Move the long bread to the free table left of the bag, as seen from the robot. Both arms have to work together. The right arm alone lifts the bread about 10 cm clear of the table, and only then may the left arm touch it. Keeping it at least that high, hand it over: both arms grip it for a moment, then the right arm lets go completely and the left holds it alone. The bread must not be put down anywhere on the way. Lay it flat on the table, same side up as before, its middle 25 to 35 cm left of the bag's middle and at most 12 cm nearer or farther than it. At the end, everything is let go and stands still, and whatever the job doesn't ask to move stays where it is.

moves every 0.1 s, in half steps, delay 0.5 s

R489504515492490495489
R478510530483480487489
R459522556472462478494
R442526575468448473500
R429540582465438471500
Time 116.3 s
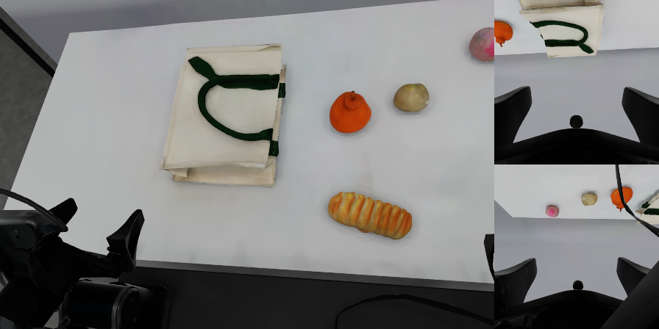C564 R575606271498547588400498498100 L431609285520549585403500523099

R425550583465436471500
R420566577467436471500
R422580575467434471500
R421598563470434474500
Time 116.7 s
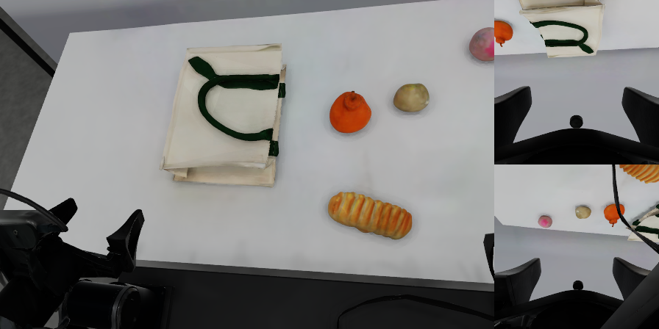C564 R570611278489562578402505482089 L431609285520549585403500523099

R420608551470436476500
R427620534472440478500
R434626524472442480500
R447622511474450482500
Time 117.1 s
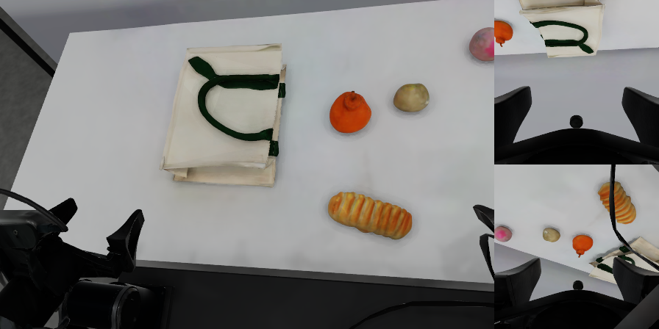C564 R558623289476581553417511445089 L431609285520549585403500523099

R458606504481456486500
R470580501487466489500
R478562500491474491500
R486534503496484496500
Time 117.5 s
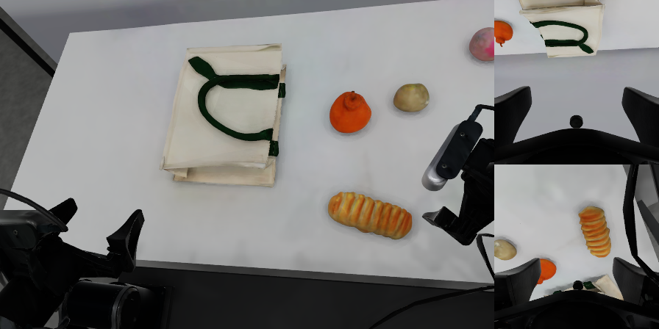C564 R547644293474594524443505418089 L431609285520549585403500523099

R490516505500492498500
R495504506
R495500506
R495500506
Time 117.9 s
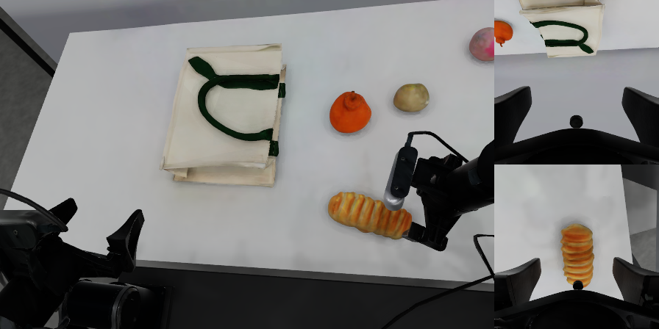C564 R542660292478597507461498408089 L431609285520549585403500523099

R497500506
R498500504
R498500502
hold
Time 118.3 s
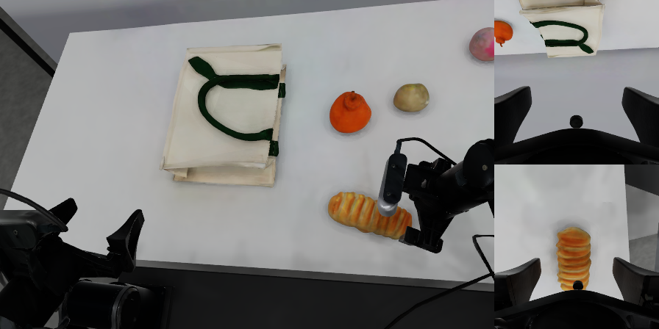C564 R541662292478597506464497407089 L431609285520549585403500523099

hold
hold
hold
R496522504
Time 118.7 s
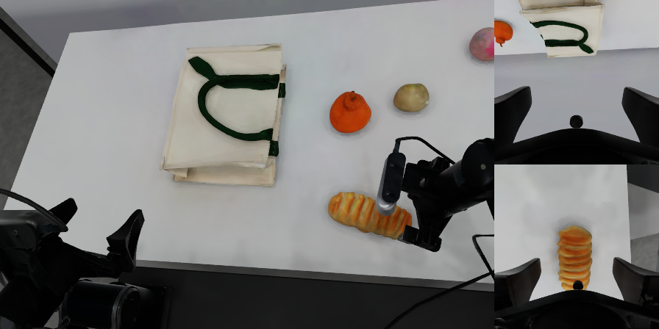C564 R541662292478597506464498407089 L431609285520549585403500523099

R493542507
R487564509
R483576507
R486572503
R490560501
R494542499
R498528496
R499514494
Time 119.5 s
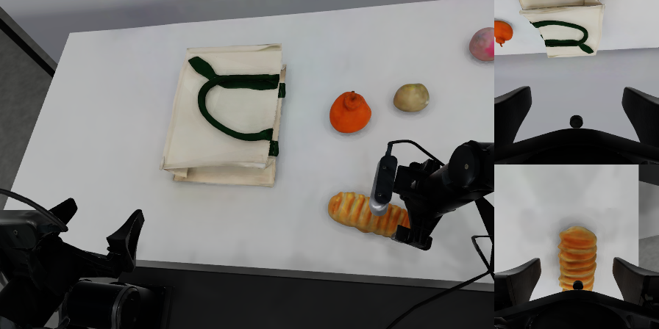C564 R538672295478597507464498407089 L431609285520549585403500523099

R501506494
R501504494
R501502492
R501502492
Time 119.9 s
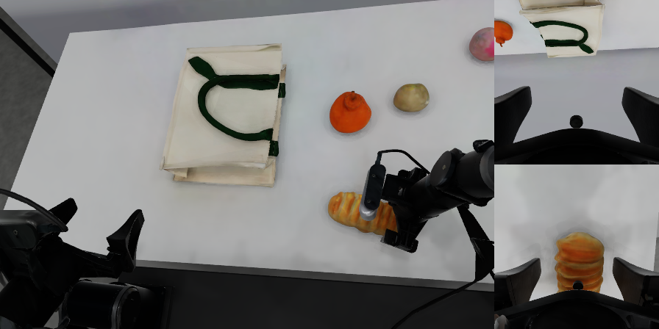C564 R537679295478597507464499407089 L431609285520549585403500523099

R503502492
R503502494
R503502494
hold
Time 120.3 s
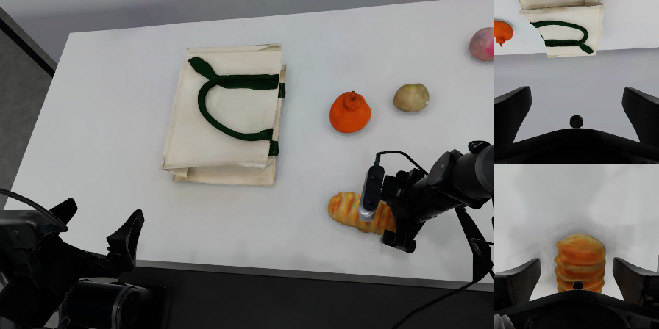C564 R536679296478597507464499407089 L431609285520549585403500523099

hold
hold
hold
hold
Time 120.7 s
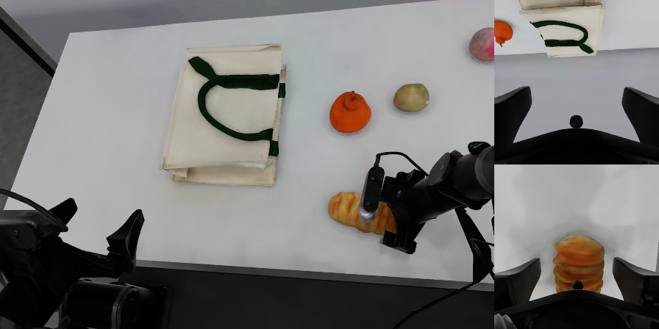C564 R537679295478597507464499407089 L431609285520549585403500523099

R500500500500500500460 L500500500500500500489
R500500500500502500460 L500500500500500500489
R500500500500502500466 L500500500500500500494
R500500500500500500485
R500500500500500500487
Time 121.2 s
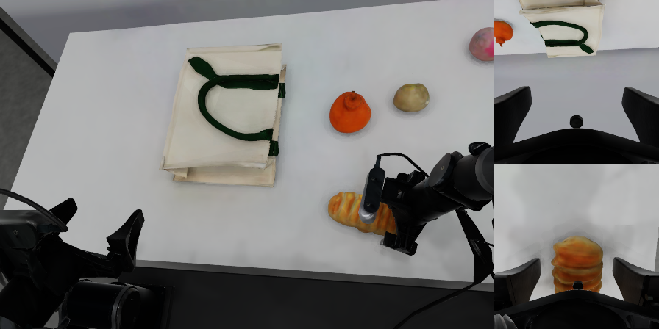C564 R537680295478597507465498407089 L431609285520549585403500523099

R500500500500500500487
R500500500500500500487
R500474500 L513496507495512506500
R500448500 L527490512489522513500
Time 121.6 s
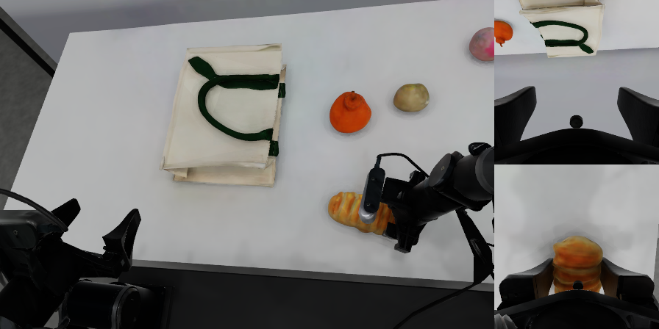C564 R537680295478597507464498407054 L431609285520549585403500523089

R498406504500492500490 L550484524482542522500
R496376502500482500490 L569476534480556526500
R490362519500476500490 L584476543480566526500
R489362533500474498490 L591476551482570524500
R473386562500474498490 L599484558484572519500
R463408585500474498490 L604492564483572517500
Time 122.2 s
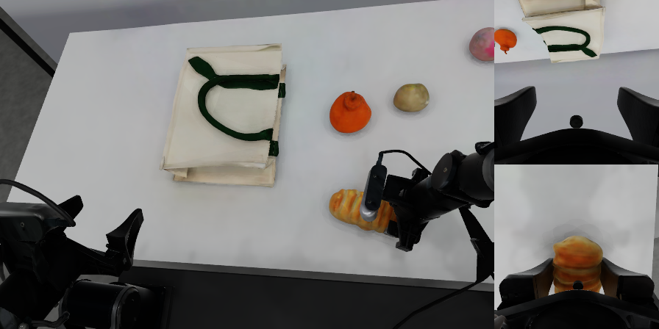C564 R537673295478597507465499406054 L434609287524556579405495532089

R465444581500478498490 L610506567485574513500
R472472571498482498490 L618516570487576509500
R489492539498488496490 L622532568488572503500
R500496518498494496490 L624546568490570501500
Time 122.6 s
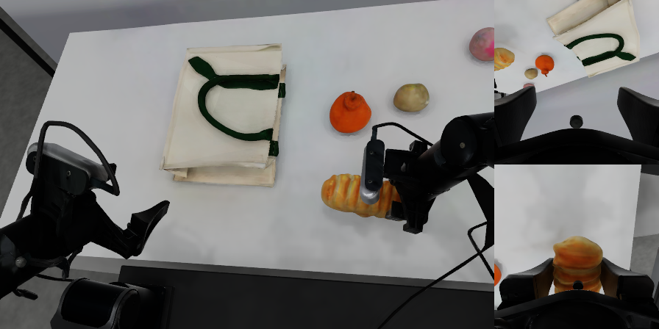C564 R533652300476597503479498402054 L447606294541572557426489567089

R506496505 L621560560492564497500
R504494504 L619574556492560495500
R504494506 L604570543495550492500
R504494506 L591568534495542492500
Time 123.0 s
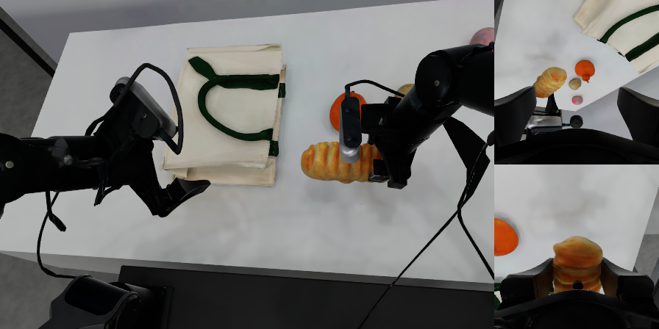C564 R526646312475597501489498401054 L465610305552580528461493592089

R504496506 L570554522497530492500
R502498504 L555542515498522494500
L535522509499512494500
L521506506500504496500
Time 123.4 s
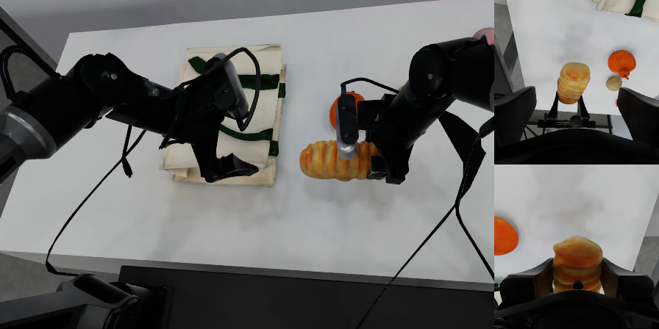C564 R526646312476597500490497401054 L483623314558582502496501600089

L512498503
L510496503
L508496503
L508498503
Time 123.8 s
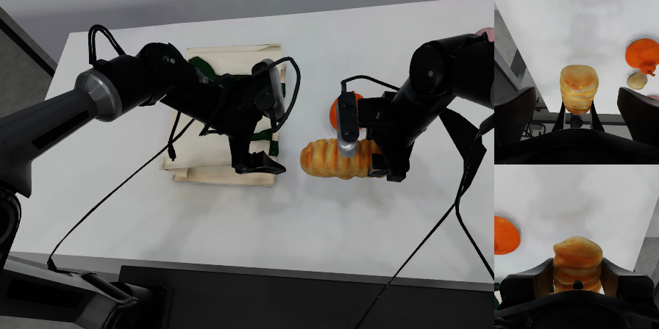C564 R527646313477597500490498401054 L492632316559581492511503599089

L506498501
L504500500
hold
hold
hold
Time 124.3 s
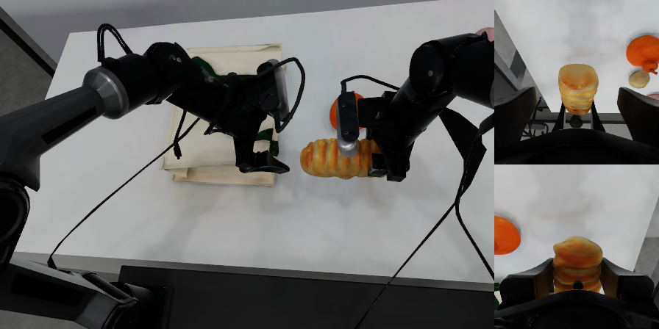C564 R527646313477597500490498401054 L493632317559580492511502599089

hold
L524522496
L546546494
L556562493
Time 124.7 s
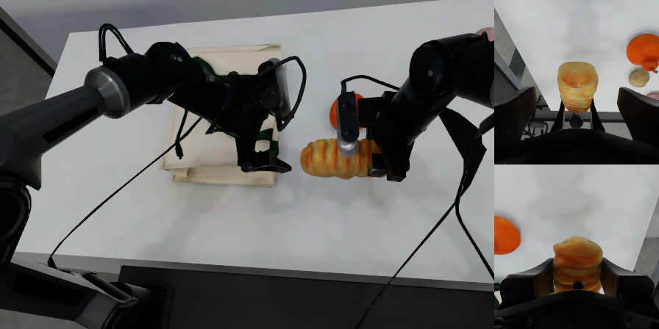C564 R527646313477597500490498401054 L493632317560580492511502599089

L553568491
L539556491
L529544492
L513526493
L504516496
L498508496
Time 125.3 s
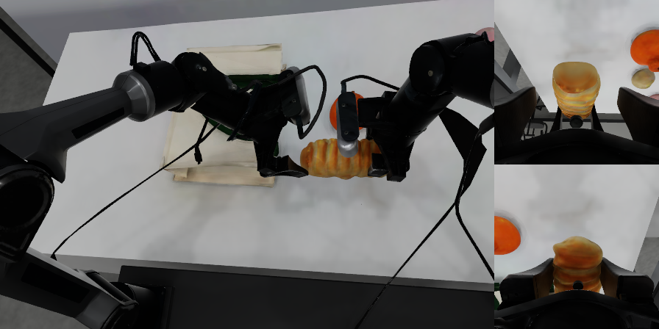C564 R527646313477597500490498401054 L502640316560580492511502599089

L496506494
L496506494
L496506494
L496504494
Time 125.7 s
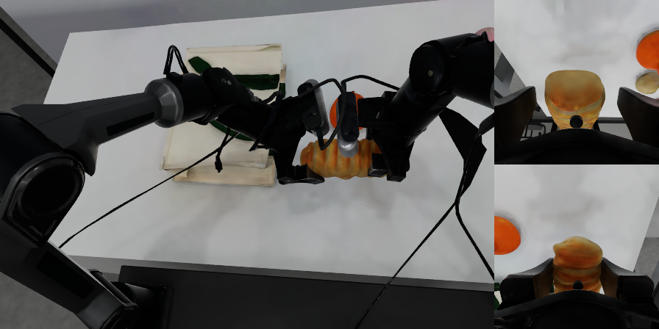C564 R527646313477597500490498401054 L506645316560580493510501599089

L496502496
hold
hold
L500498500500502498460
L500500500500502498460
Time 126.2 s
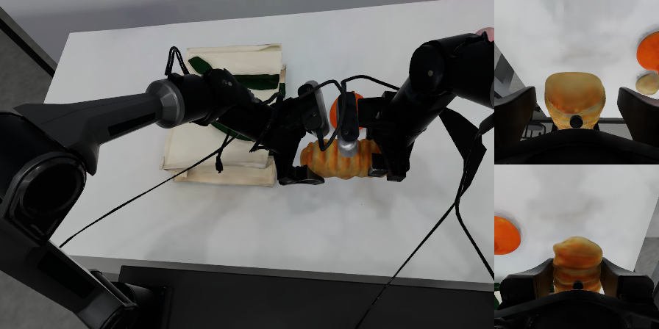C564 R527646313477597500490498401054 L506645316560580493510502599089

L500500500500500498471
L498500498500500500488
L498500498500500500488
L498500500498500500488
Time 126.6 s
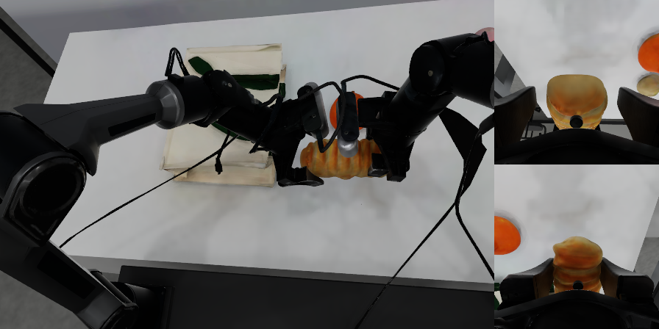C564 R527646313477597500490498401054 L505646315560580492511502599074

hold
hold
hold
hold
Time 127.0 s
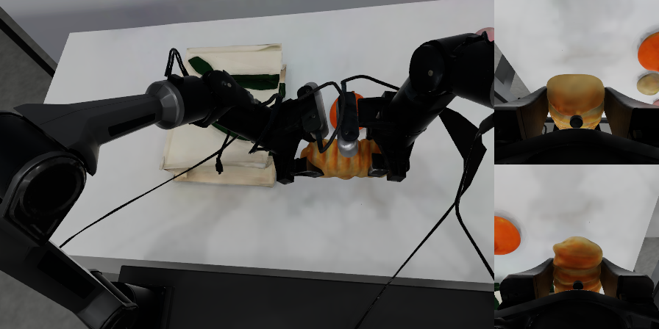C564 R527646313477597500490498401054 L505646315560579493511501599057

hold
hold
R502500500500500500535
R500500500500500500535
R500500500500500500524
R500500498500500500505
L502500504
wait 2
R510478497 L477498516502492500490
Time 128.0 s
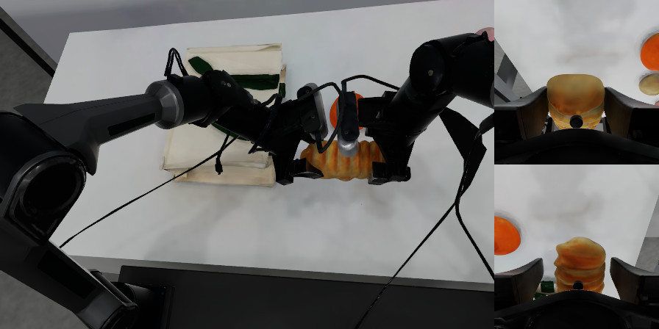C564 R527646313477597500490498401087 L505645315560579491512503599057

R518458496 L454498526502486500490
R543438490502508504500 L412500546502474500490
R565426485505516510500 L384496558504466500490
R582442477507536517500 L367494565504460500490
R586464471508548523500 L365494566504458498490
R584482469510558527500 L365494566502458498490
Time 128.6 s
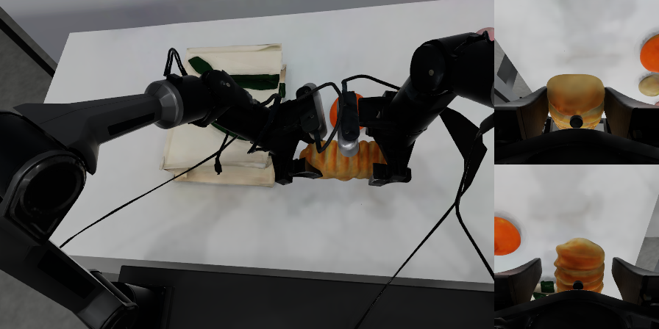C564 R528644312477597499490497401087 L503646316560580492509503600057

R582488475514562529500 L365494564502460498490
R571490484514554525500 L367492559502460498490
R561492489514546521500 L368492557502462498490
R544492494511534517500 L368494555502462498490
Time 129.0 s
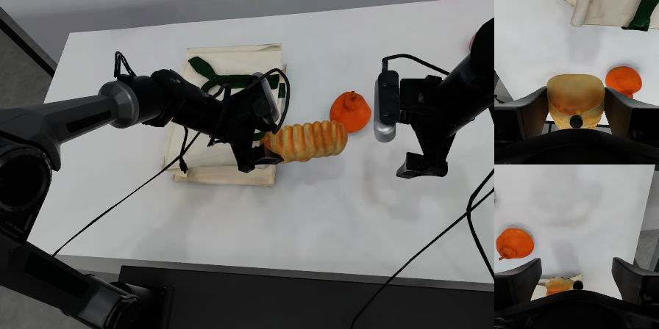C564 R541634309471596506473498404087 L481646327559580506487502599057

R532494495509526513500 L367494559502464500490
R516494501507516507500 L365496562500464500490
R506494503504508504500 L365498562500464500490
R500494504504504502500 L367498561500462498490
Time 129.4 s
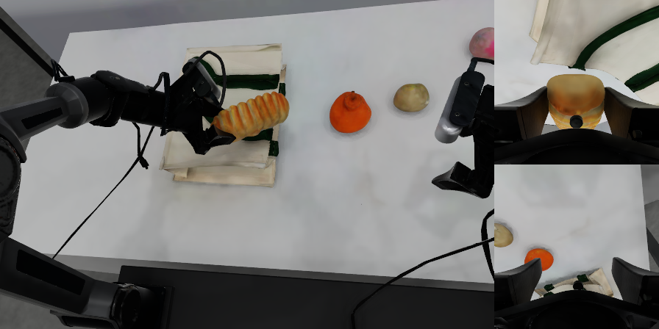C564 R554633305463590522444498417087 L458646338556580521462502592057

R500494504 L367498561500462498490
R500496504 L367498561498460498490
R498496504 L365498562498460498490
R498496502 L365500562498460498490
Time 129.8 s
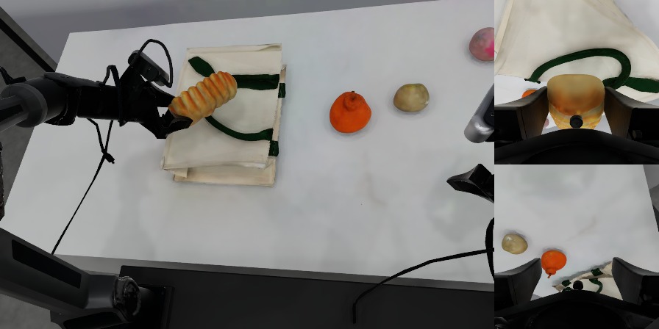C564 R557633304462588528436497423087 L435645349550580534443501582057

L365502562500460498490
L371520561500462498490
L374538559500464498490
L396576549500476498490
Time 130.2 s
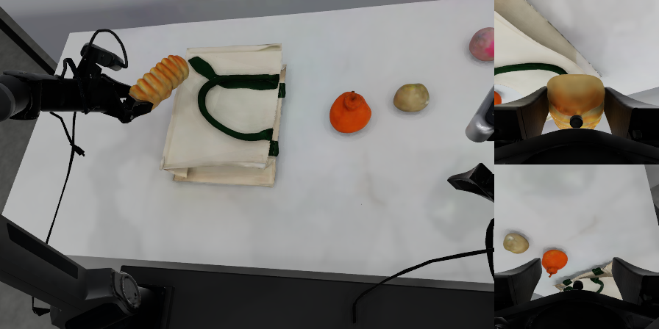C564 R558633304462588529435498424087 L411646360540580545425501566057

L413606539500488500490
L446614527
L469608519
L487584513
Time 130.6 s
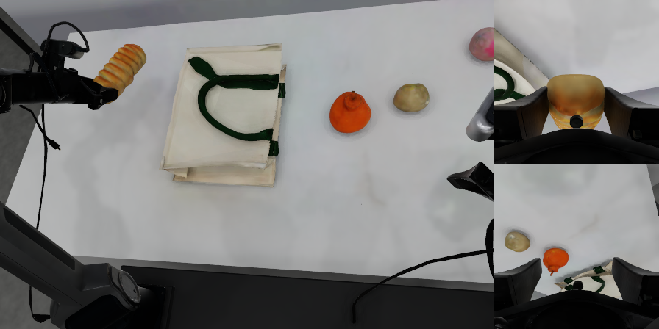C564 R557632304462587530435498424087 L390649370531580552413502549057

L493564513506498503490
L493542511506498503490
L493530511
L495518508
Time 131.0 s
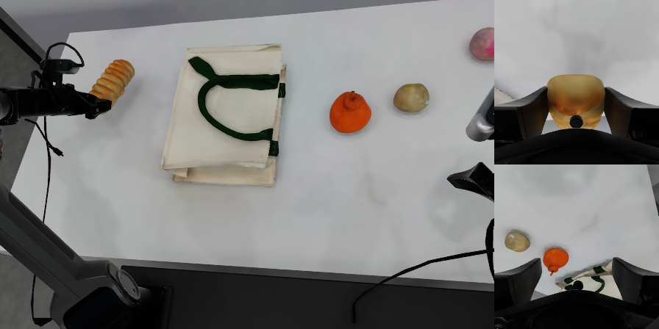C564 R557632304462587530435498424087 L379669373529581551410505544057

L495514506
L494510504
L494508502
L494508502
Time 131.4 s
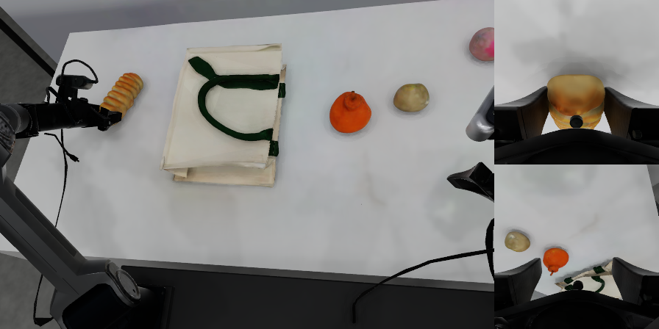C564 R557632304462587530435498424087 L379679374529580552410504544057

L494506502
L494506502
L494506502
L496506502
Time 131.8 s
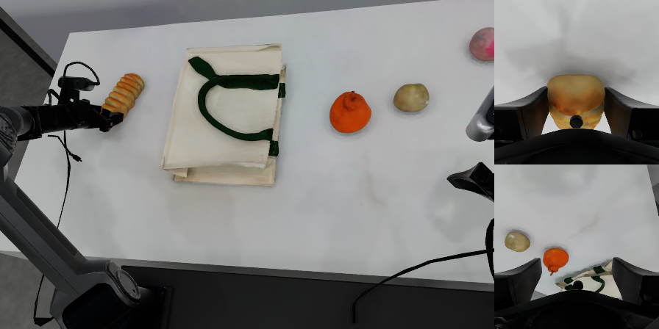C564 R557632304462587530435498424087 L379680374529579553411503545056

L498506500
L498504500
L498504500
hold
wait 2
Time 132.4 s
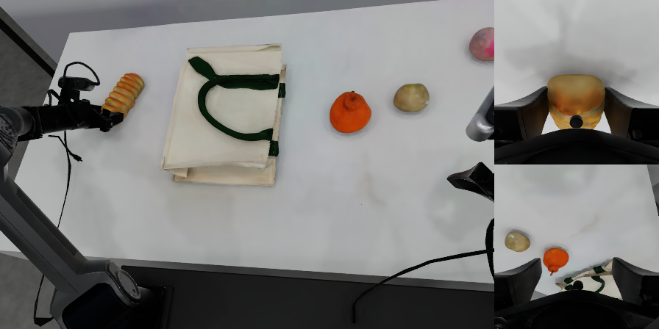C564 R557632304462587530435498424087 L379680375529579554410503544056

hold
L500502500498500500531
L500502500498500500531
L502502498498500500520
L506492499
L508492499
L508492499
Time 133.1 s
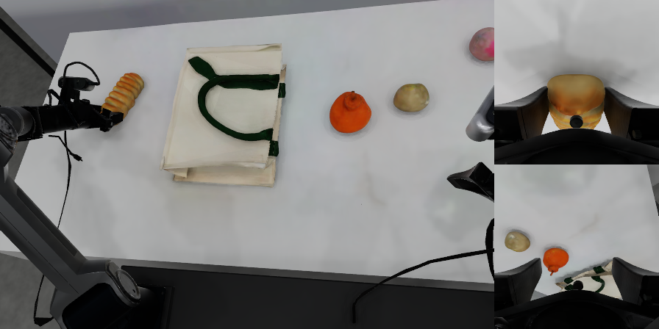C564 R557632304462587530435498424087 L378681375528579554410502544066

L508494499
L500468482
L491442467
L482394451
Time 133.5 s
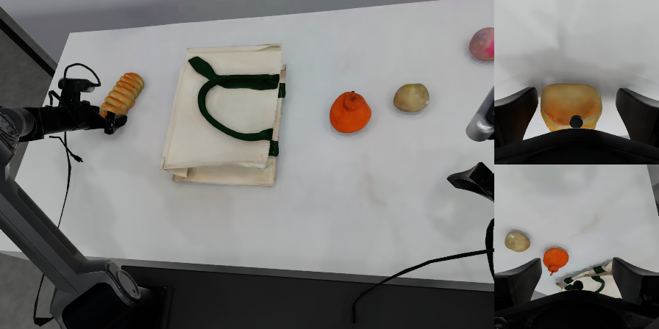C564 R557632304462587530435498424087 L377682375526580554409502542085

L471356444
L474356454
L483372465
L494422478
L501460490
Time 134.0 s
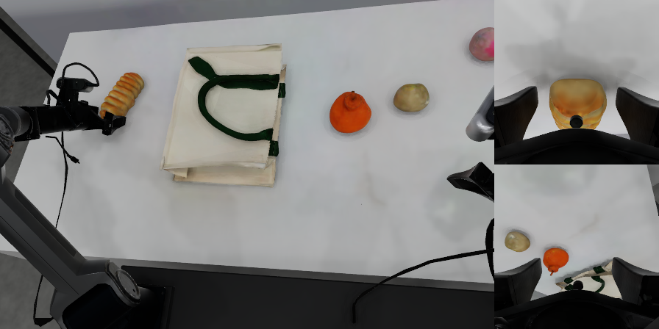C564 R557632304462587530435498424087 L377675371527581552410502544085

L500482498
L498486500
L498486500
L498486500
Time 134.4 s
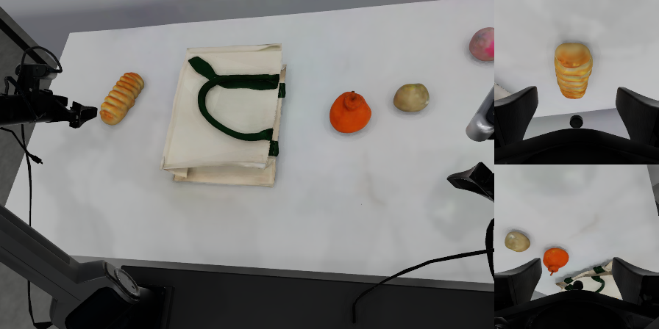C564 R557632304462587530435498424087 L373655365527580553410502544085

L496488502
L498490502
L498494502
L498496502
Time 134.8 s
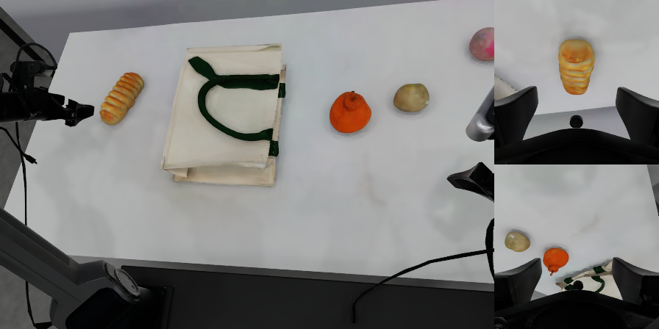C564 R557632304462587530435498424087 L373654365528581552410502544085

hold
hold
hold
hold
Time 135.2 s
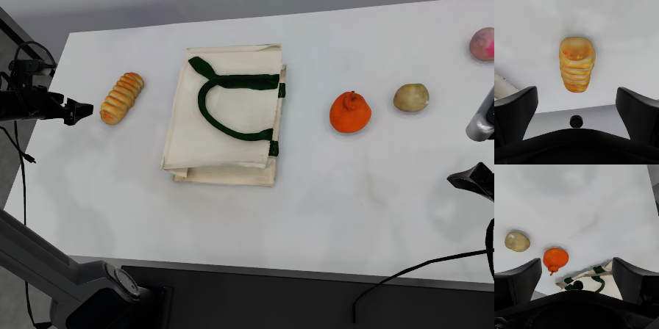C564 R557632304462587530435498424087 L373653365528580553410502544085

hold
hold
hold
hold
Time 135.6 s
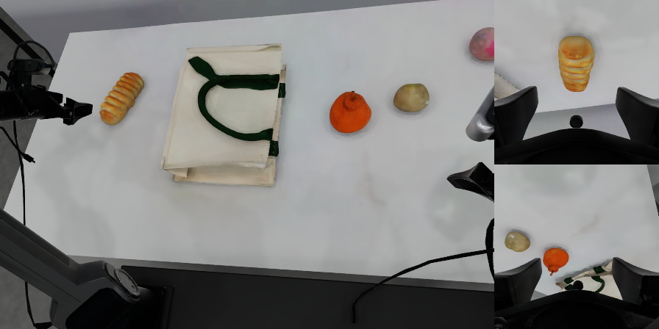C564 R557632304462587530435498424087 L373653365528580553410502544085

hold
hold
hold
hold
